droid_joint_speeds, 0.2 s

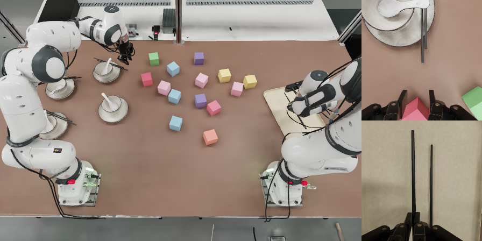R joints -12 2 -13 -160 -39 167 -1, 362 -680 63, 5 -19 -98, 25 -95 20, 6. L joints -2 34 -20 -92 15 126 -94, 666 315 146, 3 0 -100, 92 -39 3, 34. Camera -242 -7 1119, 45 0 -89, 0 -100 0

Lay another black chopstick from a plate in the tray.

[0.03, 0.15, -0.10, 0.05, -0.13, 0.11, 0.09, 1.00, 0.05, 0.10, 0.03, 0.08, 0.03, 0.02, 0.06, 0.66]
